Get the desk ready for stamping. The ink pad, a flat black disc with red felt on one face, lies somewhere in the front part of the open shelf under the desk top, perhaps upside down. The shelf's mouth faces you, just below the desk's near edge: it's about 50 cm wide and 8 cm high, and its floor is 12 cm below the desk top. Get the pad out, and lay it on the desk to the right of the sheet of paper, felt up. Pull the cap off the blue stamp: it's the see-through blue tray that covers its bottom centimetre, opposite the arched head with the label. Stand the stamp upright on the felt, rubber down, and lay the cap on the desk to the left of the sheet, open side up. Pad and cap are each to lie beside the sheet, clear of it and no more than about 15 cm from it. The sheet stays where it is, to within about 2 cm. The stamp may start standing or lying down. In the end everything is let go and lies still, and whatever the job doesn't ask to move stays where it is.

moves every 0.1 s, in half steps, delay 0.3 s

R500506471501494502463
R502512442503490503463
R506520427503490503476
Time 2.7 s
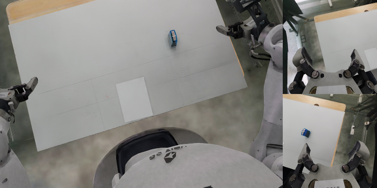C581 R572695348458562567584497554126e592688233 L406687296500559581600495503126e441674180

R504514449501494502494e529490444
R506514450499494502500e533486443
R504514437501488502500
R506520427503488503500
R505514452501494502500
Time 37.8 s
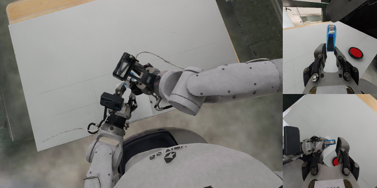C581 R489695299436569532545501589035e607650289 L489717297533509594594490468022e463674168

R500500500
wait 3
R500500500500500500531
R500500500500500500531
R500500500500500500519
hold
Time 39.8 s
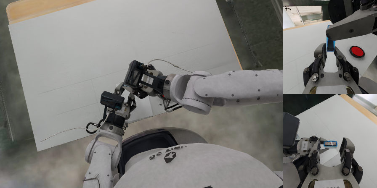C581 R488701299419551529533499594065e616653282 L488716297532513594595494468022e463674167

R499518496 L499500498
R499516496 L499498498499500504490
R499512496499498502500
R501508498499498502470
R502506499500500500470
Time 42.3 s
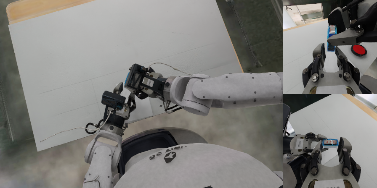C581 R488706298418550529533498594049e615654281 L488717297532516593595497468022e462673167

L500500500500500500488
hold
hold
hold
hold
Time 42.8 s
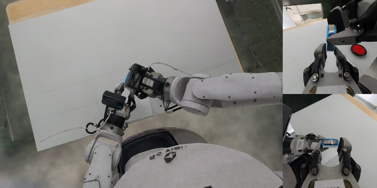C581 R488706298418550529533498594049e616654281 L488717297532516593595497468022e463674167

hold
R501500498499500504490 L500502500500498492490
R502498499500500506490 L502502501498498485490
R502496499500500506490 L502504501500500485490
R502492501498500508490 L500504500504500487490
R500486500 L498504501504500493490
R500482500 L498506501503498497490
R499484498e504498499 L496508501e491502504
R499486498 L496510499
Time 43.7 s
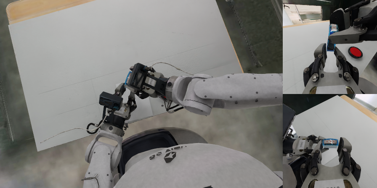C581 R489705299416546529533501594049e617654280 L489717297534510594594487468022e463674168

R497480497 L494512498
R500480500501500498490 L498504499501500502490
R501480504
R499480504
R501484502498500499490
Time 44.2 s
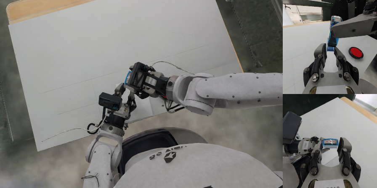C581 R489701298416547529533501595049e617653280 L489718297533509594594487469022e462674168

R501484502
R499484504501500498490
R499486504 L500500500501500502490
R499490502
R499494502
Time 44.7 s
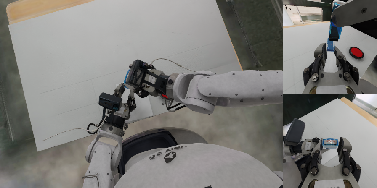C581 R489697298417548528532501595049e618652281 L488718297532509594594488469022e462674169

hold
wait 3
R521508498500506500490 L479502479498500501490
R543518496500508500490 L458502457
R545524488501506498490 L455504454495500503490
R551526488501508498490 L461508462485502508490
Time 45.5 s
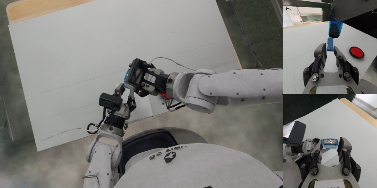C581 R490696299417548530534500594049e619651280 L487718296532509594594489469022e461673167

R560526486498512499490 L464512467476504512490
R543522489499508498490 L477502479485502508490
R541522487499506498490 L479502479485502510490
R555524489500510500490 L475512472475504514490
R543522489499506498490 L480504482485504508490
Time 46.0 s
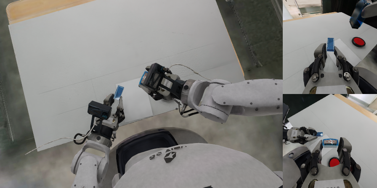C581 R503701297421549536541500591049e628648274 L478720287533522592594491468022e455669159

R541522487499506498490 L480504482485502510490
R553522488500510500490 L474512474475504514490
R543524487499508498490 L480502484485502508490
R535520487499506498490 L481500486487502509490
R536516490500506500490 L481510480481502509490
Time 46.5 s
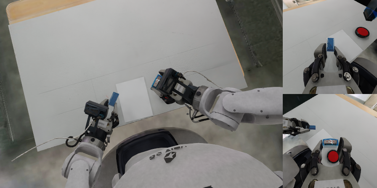C581 R515706296424548543549499587049e634645269 L473724281532544584594494466022e452666156

R542522491501506498490 L480504482483502510490
R527516493 L489502488490502505490
R512520493 L490500491493502504490
R505522495 L489504488490502505490
R504524495e498514491 L488502490492502506490
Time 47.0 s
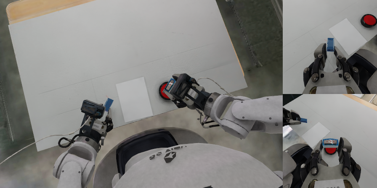C581 R523710294427549547553498585049e638642264 L468725277530556577594497465022e449665154

R503518497498500501490e498512491 L491500493493502504490
R503516497 L493500494493502502490
R501514498 L493500496495502503490
R501516496 L491500493495500505490
R501516496500502500490 L491500493495500505490
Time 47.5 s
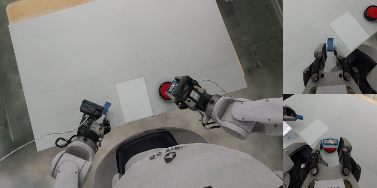C581 R524714294427549547553499585049e638643263 L466726275529563572593498464022e448664154

R501510496 L494498498
R497504495
R499502496
R499502496
hold
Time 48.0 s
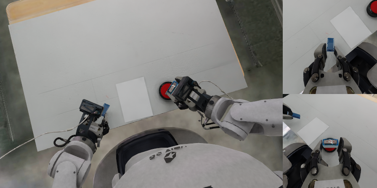C581 R525716294427549548554499584049e638645263 L465727273528567569593499464022e447664154

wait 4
R496510501 L500506500
R493518502 L500508500
R493520502 L501512498
R494516500 L502510499
R496512501 L504510499
R498512501 L504510501
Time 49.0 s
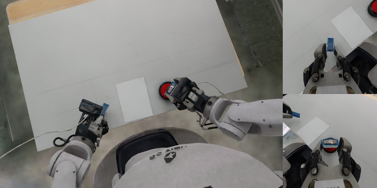C581 R524719294427549548554499584049e636647264 L464727274527566570593499464022e447664155

R500512500 L504514501
R499514498 L502516499
R499508498 L502510499
R501504498 L502504499
R502504499 L504502501
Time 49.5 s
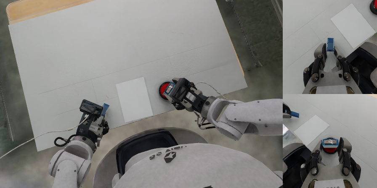C581 R523722294427549548554498584049e635649264 L464730274528566569593499464022e447665155

R502504499 L504502501
R502504499
R502504499
R502504499
R502504499
hold
R502504499498500499526 L500500500500500500522
R502504499498500499526 L500500500500500500522
R502500501500500500519 L500500500500500500516
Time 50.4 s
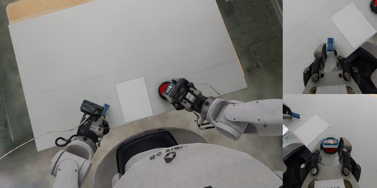C581 R523722294427549548554499584049e635649264 L465730274528567569593499464022e447665155

hold
hold
hold
hold
R513486491 L495474488
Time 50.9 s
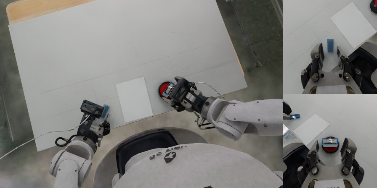C581 R523723293427549547554499584073e636648264 L465730274528567569593499464042e447664154

R530474482 L491446474
R526480480 L490452476
R527464479 L489450474
R534442474 L487438467
R541422474 L483426464
R537410471 L485426465
R519442483 L490454478
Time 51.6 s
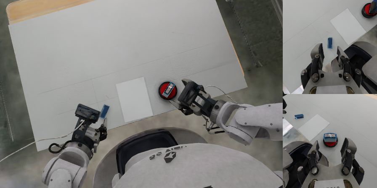C581 R531714289427549547554499584073e641639260 L463717268528566570593498464042e446659148

R504480495 L496484491
hold
hold
hold
hold
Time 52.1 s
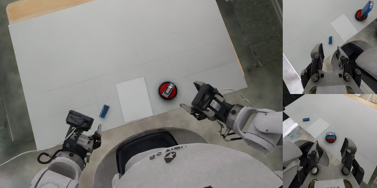C581 R535703285427549547554499584073e647628255 L461708263528566570593499464042e444652143

hold
hold
hold
hold
hold
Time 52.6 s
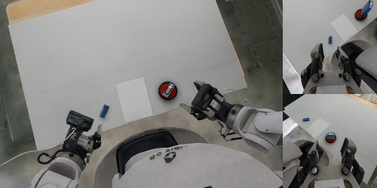C581 R535703285427549547554499584073e647628255 L461708263528566569593499464042e444652143

hold
hold
hold
hold
hold
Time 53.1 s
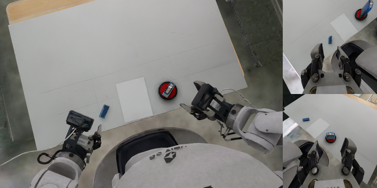C581 R535703285427549547554499584073e647628255 L461708263528566569593499464042e444652143

hold
hold
hold
